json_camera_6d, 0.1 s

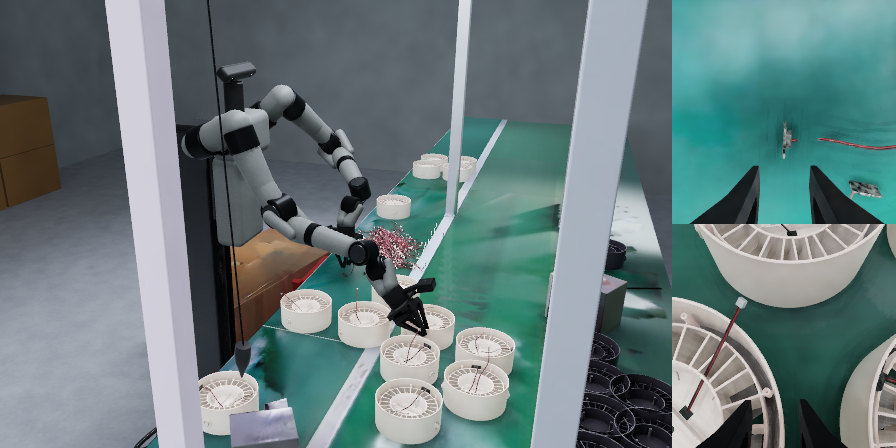R 223 270 1567, 65 76 2, -36 32 -88, 24. L 31 126 1976, 0 94 34, 64 -26 72, 25. Camera 845, 0 -94 -34
{"right": {"position": [0.223, 0.270, 1.567], "rotation": [0.674, -0.562, -0.479, -0.356, 0.321, -0.877], "gripper": 0.024}, "left": {"position": [0.031, 0.126, 1.976], "rotation": [-0.769, -0.220, 0.600, 0.640, -0.265, 0.722], "gripper": 0.025}}

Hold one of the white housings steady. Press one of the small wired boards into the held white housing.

{"right": {"position": [0.224, 0.268, 1.566], "rotation": [0.668, -0.571, -0.478, -0.356, 0.319, -0.878], "gripper": 0.025}, "left": {"position": [0.031, 0.126, 1.976], "rotation": [-0.769, -0.220, 0.601, 0.640, -0.265, 0.721], "gripper": 0.026}}
